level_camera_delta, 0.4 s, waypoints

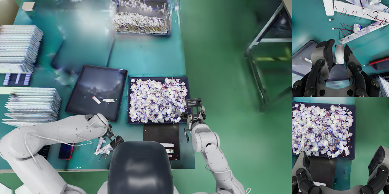R 232 998 376, -10 56 82, 99 2 11, 121. L -221 1139 284, 2 99 11, -72 9 -69, 17. Camera 1220, 0 91 41, 100 0 0

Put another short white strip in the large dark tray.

L441525636514457495493
